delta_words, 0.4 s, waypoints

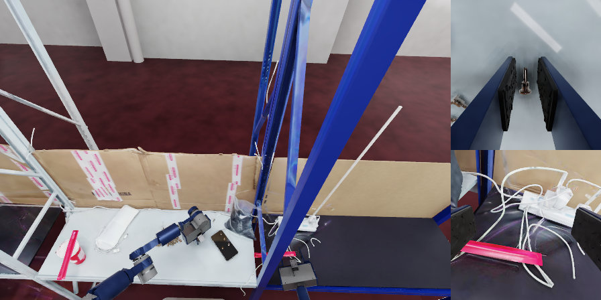R 349 1154 428, 2 37 93, 96 -27 9, 86. L -119 1268 530, 3 100 -4, -78 0 -63, 18. Camera 1281, 2 71 70, 100 -2 0

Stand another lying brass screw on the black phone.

R right 0 tipaway 0 L right 2 away 1 tipaway 0 close 14
